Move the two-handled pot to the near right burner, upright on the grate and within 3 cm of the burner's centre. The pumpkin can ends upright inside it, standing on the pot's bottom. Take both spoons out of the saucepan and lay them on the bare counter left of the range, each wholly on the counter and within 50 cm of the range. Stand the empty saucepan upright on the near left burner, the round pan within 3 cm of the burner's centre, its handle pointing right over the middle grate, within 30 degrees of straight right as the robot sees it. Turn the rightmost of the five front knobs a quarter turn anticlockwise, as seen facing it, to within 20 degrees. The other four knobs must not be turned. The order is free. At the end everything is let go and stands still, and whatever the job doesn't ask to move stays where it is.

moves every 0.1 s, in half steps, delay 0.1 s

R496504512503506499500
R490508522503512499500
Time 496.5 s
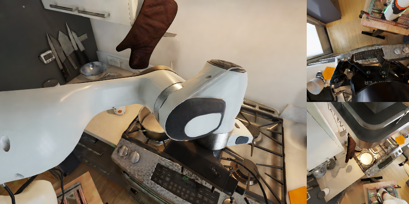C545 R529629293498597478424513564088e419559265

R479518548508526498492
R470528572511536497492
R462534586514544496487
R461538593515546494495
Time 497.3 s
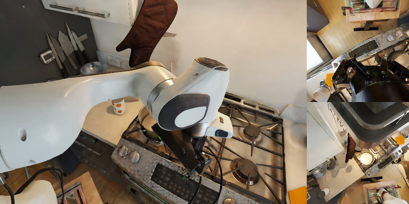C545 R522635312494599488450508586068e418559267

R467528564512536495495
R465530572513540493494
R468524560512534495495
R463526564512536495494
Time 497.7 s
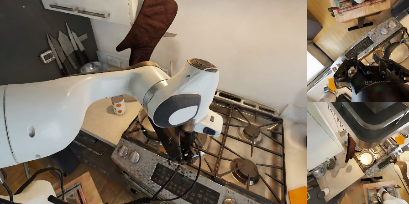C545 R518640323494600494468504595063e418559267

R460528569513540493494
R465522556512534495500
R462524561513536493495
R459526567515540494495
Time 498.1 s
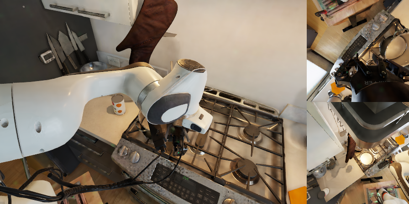C545 R515643331495600498482501598056e417559268

R464520553512534495495
R459524559512536495494
R459526567515540494494
R464520553512534495495
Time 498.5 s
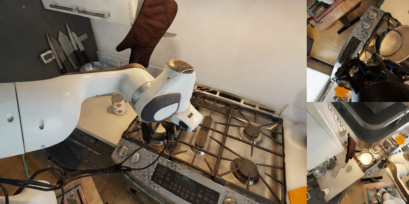C545 R510647343498600505502495600046e416559269

R461526556512534495494
R459530562512534495494
R458534568512534495494
R458538566509528496500
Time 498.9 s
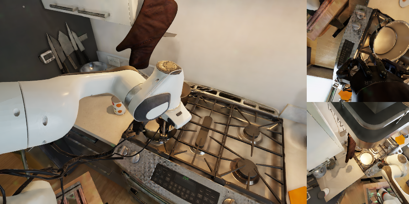C545 R506651352501600509517491598039e415559270

R462538557508520498500
R470536547505516498500
R479532539504512500500
R484526534504510500500
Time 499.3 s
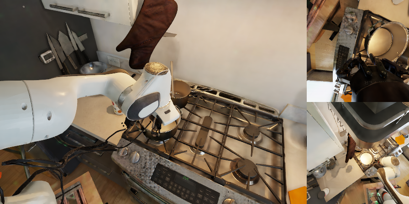C545 R502655359503599511523489597039e415559271

R487522527504508500500
R488518523504508500500
R487518520504506500500
R487516520504506500500
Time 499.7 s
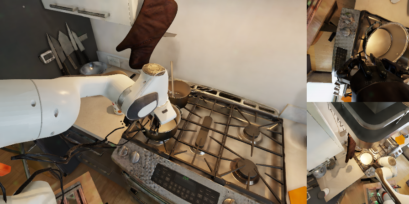C545 R501658362504599511525488596039e416559272

R485518519
R485518519
R487514516
R489512512
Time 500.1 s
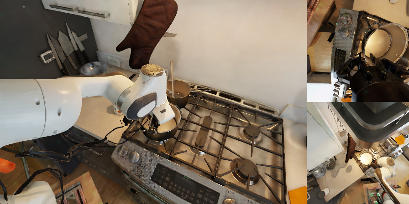C545 R500659364504599511526488596039e417559273

R491508509
R492506507
R492504507
R492504507
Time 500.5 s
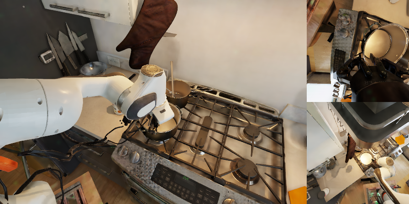C545 R500660364504599512526488596039e417559274

R493504505
R495504502
hold
hold
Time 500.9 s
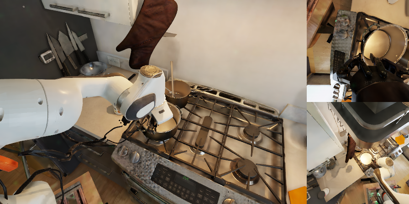C545 R499660365504599513527487595040e417559274

hold
hold
hold
hold
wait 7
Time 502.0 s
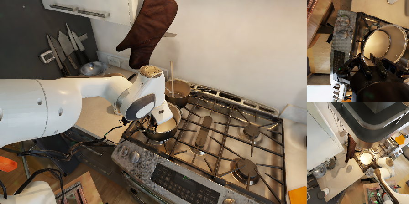C545 R499661365504599513527487595040e417559273

hold
R498506499
R496512498
R496516500
R496518500
R496520503
R497520505
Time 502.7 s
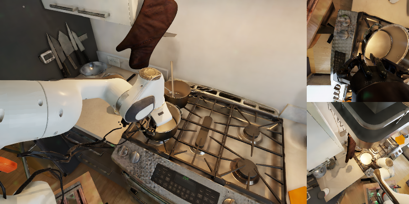C545 R498663364504599512527487595040e417559273

R498520508
R500522509
R500524509
R501524510
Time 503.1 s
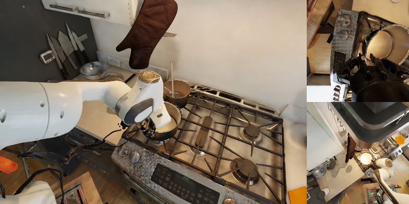C545 R498665364504599513527487595040e417559273

R502524513
R504526514
R503524515
R504526514
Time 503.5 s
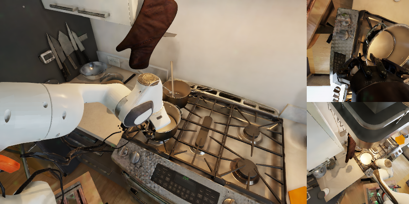C545 R498668364504599513527487595040e418559274

R504526514
R504526514
R504526514
R503526515
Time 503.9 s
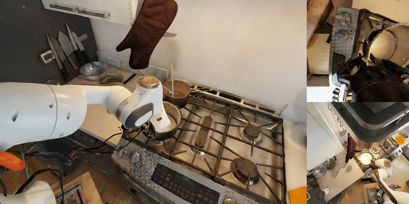C545 R498670364504599513527487595040e419559275

R503526515
R504524514
R504524514
R505518512
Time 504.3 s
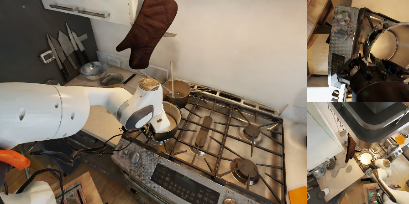C545 R498673365504599513527487595040e420559276

R505514512
R503510511
R503508511
R503508511499498502461
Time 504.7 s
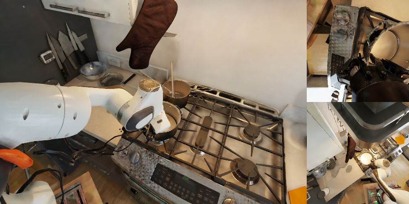C545 R498673365504599513527487595040e421559276

R503508511499498502461
R503508511499498502463
R506504510500500500473
R504502505499500502484
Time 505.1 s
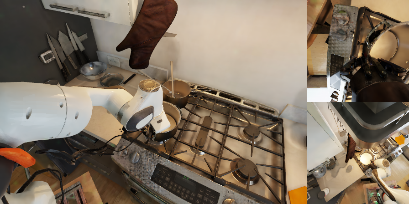C545 R498674366504599513527486595010e422559277

R503504499497500501490
R504504497497500501490
R504504497497500501490
R504504497
R504504497
R502504496
R502504496
R502504496
R502504496
R502504496
R502504496
R502504496
R502504496
R502504496
R502504496
R501490494
R501476494
R508454486
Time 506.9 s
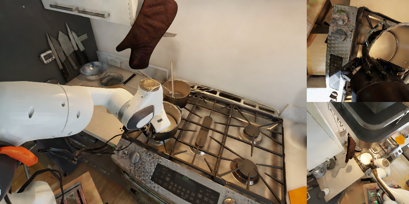C545 R498674367504599513527486595010e422559277

R514430478
R541428466
R569428453
R572436450
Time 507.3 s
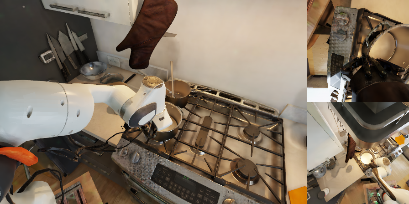C545 R501671364501599511528489595009e423559277

R583444452503498495491
R590446460504496493491
R595446463504494493491
R581446473504494493491
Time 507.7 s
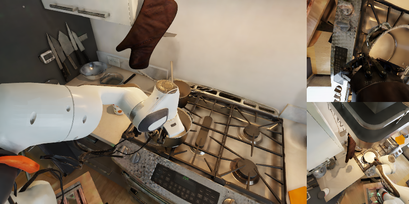C545 R512670356500599511529490595009e426559277

R583444472504494493491
R586444472504494493491
R593444466504494493491
R581444471504494493491
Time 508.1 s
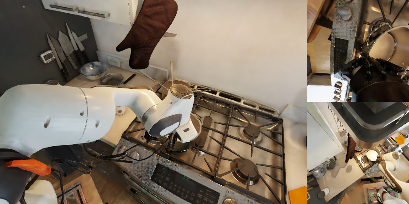C545 R522670351500599511529489595009e431560278

R585444469504496493491
R588444468504494493491
R594442465504494493491
R580442470504494493491
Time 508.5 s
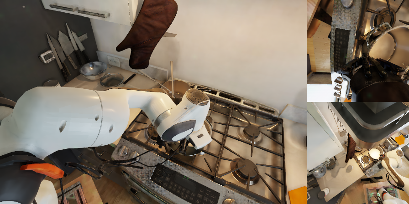C545 R533670345501599512529489595009e436561280

R582442470504494493491
R585444469504494493491
R593442466504494493491
R581442473504496493491
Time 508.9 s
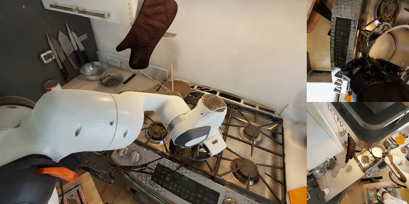C545 R544671339501599512529489595009e442563281

R584442471504496493491
R587442470506494494491
R592440465506494494491
R579440472505494496491
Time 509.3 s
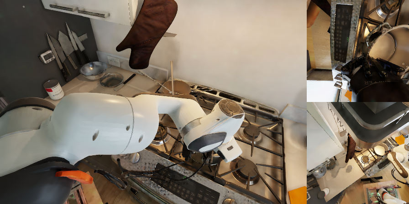C545 R555671333502599511529489595009e448565282

R583440472505496496491
R585440473507496495491
R593440471507494495491
R578442478507494495491
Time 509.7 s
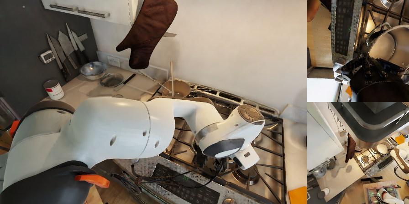C545 R567671326502599510529490595009e456569283

R580442478509496496491
R583440477509496496491
R592440473509496496491
R579440479509496496491
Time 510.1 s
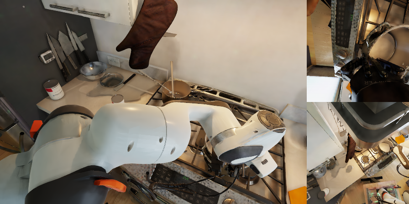C545 R578671320502599510529490595009e463573284

R583440477509496496491
R585440478509494496491
R590438476509494496491
R598440471509496496491
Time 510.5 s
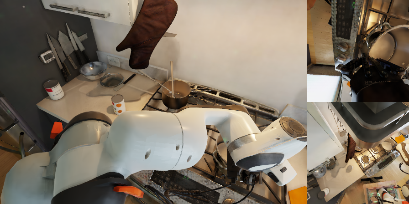C545 R588670315502599510529490595009e471580284

R598442471509496496491
R576444482509496496491
R562452490509496496491
R548460496509494496491
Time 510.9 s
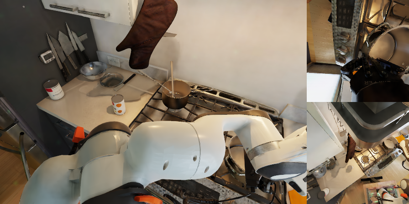C545 R598671310502599511529489595009e478586283

R533470502509494496491
R520480504506496497491
R512476504506496497491
R507478504506496497491
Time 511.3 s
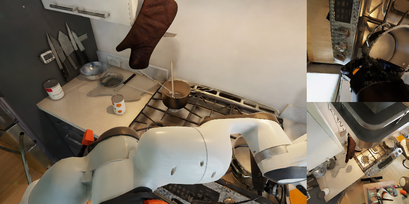C545 R601672310502599512529488595009e481589283

R506480506505496496491
R504484505505496496491
R506488506505496496491
R506490506505496496491
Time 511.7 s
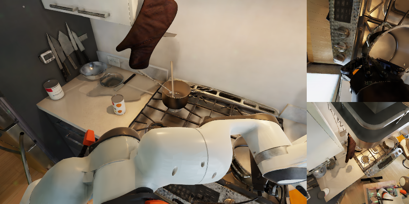C545 R601673310502599512528488595009e481589283

R506492506505496496491
R506492506505496496491
R506496506505496496491
R506498506505496496491
R506502506505496496491
R506502506505496496491
R506502506505496496491
R506502506505496496491
R506502506505496496491
R506502506505496496491
R506502506505496496491
R506502506505496496491
R506502506505496496491
R506502506505496496529
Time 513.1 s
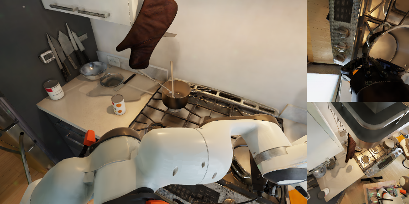C545 R601673310502599512528488595009e481590283

R506502506505496496529
R506502506505496496528
R502496501504498497519
R498490499503498499509
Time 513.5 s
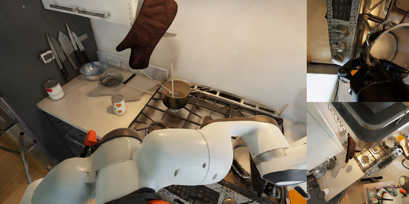C545 R602675311503599514527486595038e482590283

R495486497
R494486494
R494486494
R493488496
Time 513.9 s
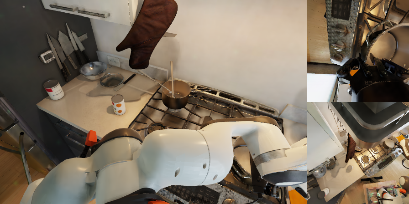C545 R603674311504599515526485595038e482590283

R492494498
R491498500
R491502500
R490484497
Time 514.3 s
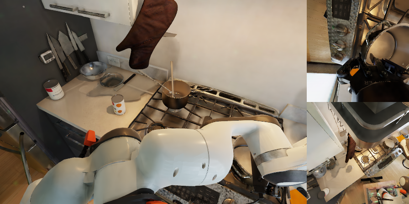C545 R603673310504599515527485595038e481589283

R491464495
R482422495
R473388495
R454402514
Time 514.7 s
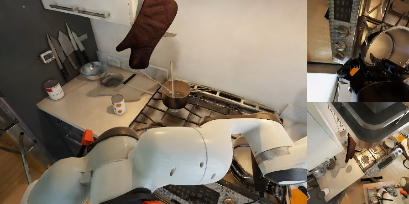C545 R601666310503599515526485595038e479587283

R438430530
R422466547
R432492541
R430504542496504500500
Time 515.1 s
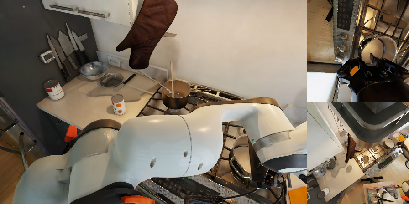C545 R590656316502599516525484595038e471579283

R432506541495506497500
R428506545496506495500
R440502536494504494500
R439498537494504494500
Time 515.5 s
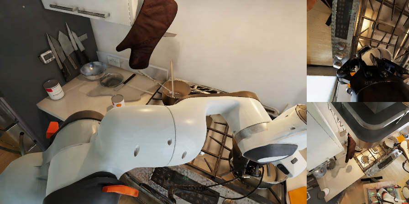C545 R580657324501599517525483595038e463573283

R436498538494502494500
R431498544495502493500
R445498534493502492500
R443498537493500492500
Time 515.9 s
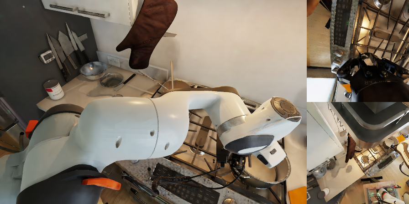C545 R571657330501598517525483595038e457569283

R441498538494496490500
R437498545494494490500
R450496537494496490500
R448494538495494488505
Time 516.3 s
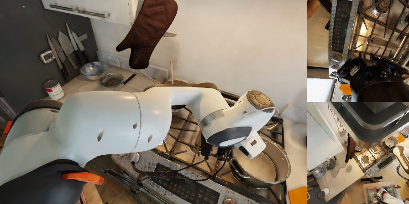C545 R560658337501599517521483596038e450566282

R446494541495490488505
R439496546494486485500
R454494539496488486500
R451494540496486486505
